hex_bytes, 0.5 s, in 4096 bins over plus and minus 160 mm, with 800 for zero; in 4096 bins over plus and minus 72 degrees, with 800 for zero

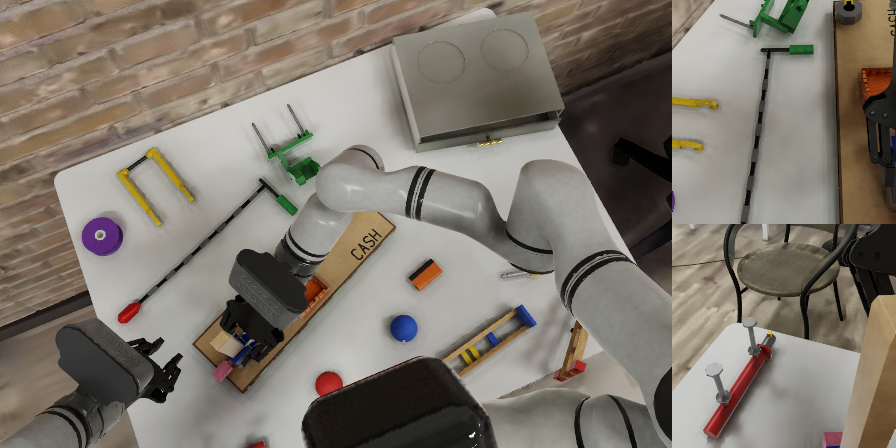R -136 912 82, -48 71 -52, -73 1 68, 38. L -225 852 65, 24 87 44, 77 11 -63, 25. Camera 990, 0 96 27, 100 0 0

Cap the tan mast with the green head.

8A080276E7F680B80458C80080080080080080099A
